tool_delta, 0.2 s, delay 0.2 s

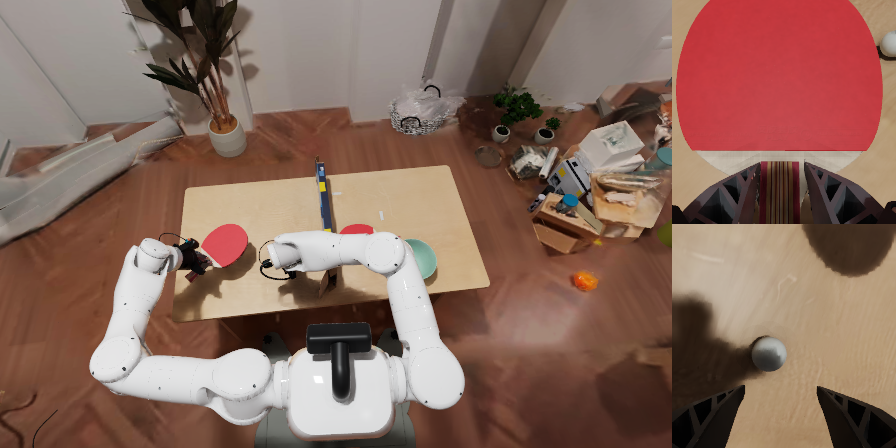R -160 1180 529, -14 94 32, -38 -34 86, 50. L -440 1160 518, 34 86 39, 75 0 -66, 26. Camera 1301, 1 87 50, 100 -1 0

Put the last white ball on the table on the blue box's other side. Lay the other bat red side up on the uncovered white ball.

R502505478500501500501 L500500500500500500474
